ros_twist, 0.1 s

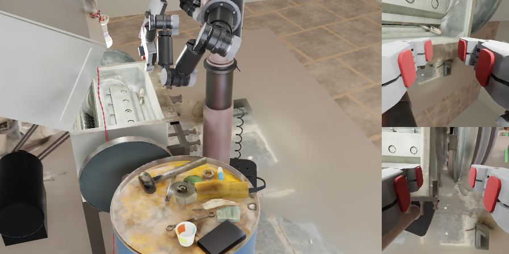R 427 -254 171, 38 15 -92, 35 -94 -1, 90. L 367 -5 180, 19 -55 -81, 28 -76 58, 53. Base. Head 24 60. Camera -65 2034 1378, 8 -79 -61, -99 -10 0

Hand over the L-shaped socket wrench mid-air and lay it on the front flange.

right_twist: {linear: {x: 0.000, y: 0.000, z: 0.000}, angular: {x: 0.00, y: 0.00, z: 0.00}}
right_gripper: {position: 0.090}
left_twist: {linear: {x: 0.000, y: 0.000, z: 0.000}, angular: {x: 0.00, y: 0.00, z: 0.00}}
left_gripper: {position: 0.052}
cmd_vel: {linear: {x: 0.036, y: -0.033}, angular: {z: 0.00}}
head: {pan: 0.00, tilt: 0.00}
